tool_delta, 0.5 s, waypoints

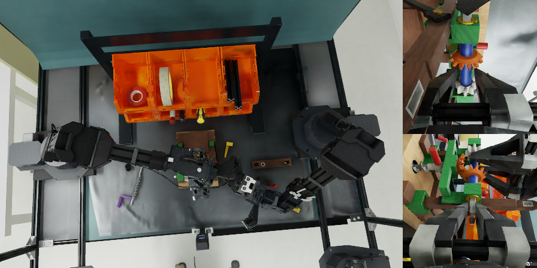R 69 900 63, -91 3 42, -1 -100 3, 7. L -25 895 67, -15 99 2, 10 3 -99, 23. Camera 1043, 0 98 22, 100 0 0

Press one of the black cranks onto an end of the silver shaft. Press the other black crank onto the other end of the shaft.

R501503488500500500515 L501501487500500500501
